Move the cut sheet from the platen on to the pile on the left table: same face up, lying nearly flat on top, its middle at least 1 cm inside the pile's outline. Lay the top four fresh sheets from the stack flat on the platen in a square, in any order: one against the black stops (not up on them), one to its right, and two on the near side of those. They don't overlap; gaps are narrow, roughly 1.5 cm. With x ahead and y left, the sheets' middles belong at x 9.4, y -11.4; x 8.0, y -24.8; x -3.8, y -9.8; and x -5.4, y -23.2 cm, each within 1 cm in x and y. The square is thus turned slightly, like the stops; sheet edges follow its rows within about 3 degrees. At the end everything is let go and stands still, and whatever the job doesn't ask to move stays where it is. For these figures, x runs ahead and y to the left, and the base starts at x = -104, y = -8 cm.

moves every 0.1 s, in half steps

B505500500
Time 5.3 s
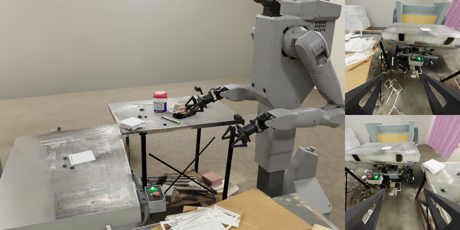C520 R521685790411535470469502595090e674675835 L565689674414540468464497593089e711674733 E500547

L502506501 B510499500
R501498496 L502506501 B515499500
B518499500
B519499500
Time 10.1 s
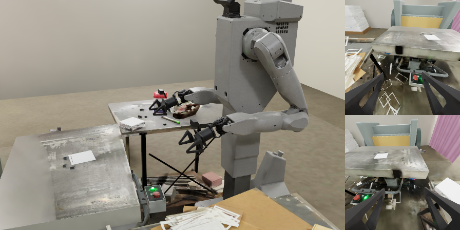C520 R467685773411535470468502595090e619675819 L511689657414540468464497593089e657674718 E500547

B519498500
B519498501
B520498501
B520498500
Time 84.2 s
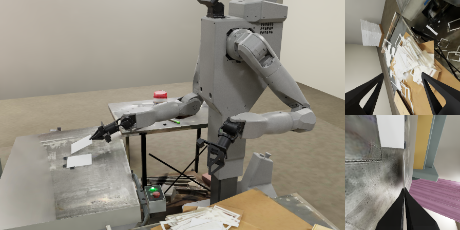C520 R386705717411541481461409489002e528679785 L537685594453561437516577562089e654665686 E500547

R464506489500502500499
R484510486
R496510488e486496503
R501508492501498498514e490498511
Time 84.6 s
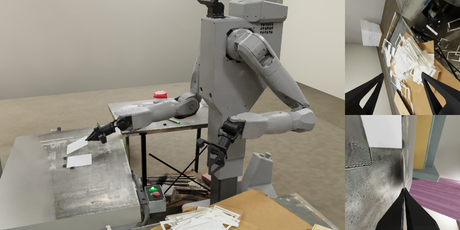C520 R383706714411540480461409490003e524678783 L537685594453561437516577562089e654665686 E500547

R502498494503498499508
R498500506503500491508
R501506504505500481500
R506510502506500472506
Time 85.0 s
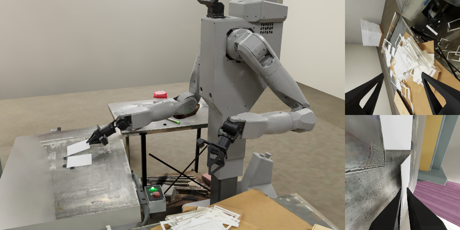C520 R385710715417552482450415487013e522677784 L537685594453561437516577562089e654665686 E500547

R506510500506500470505
R504508499507500475500
R503508499506500477500e467486503
R510504502504500484500e481494510
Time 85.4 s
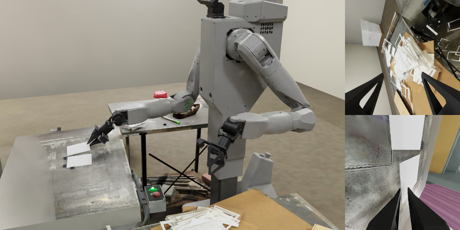C520 R386711715427567484435426483016e517675783 L537685594453561437516577562089e654665686 E500547

R514500507502500494500
R519488507
R525484507
R525462513
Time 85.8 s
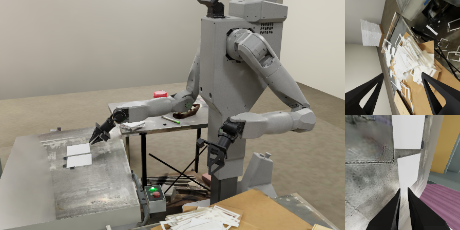C520 R389708716429569485433427484016e517676786 L537685594453561437516577562089e654665686 E500547

R524444521
R521460537501502496505
R518482549502502490505
R521498561502502488509
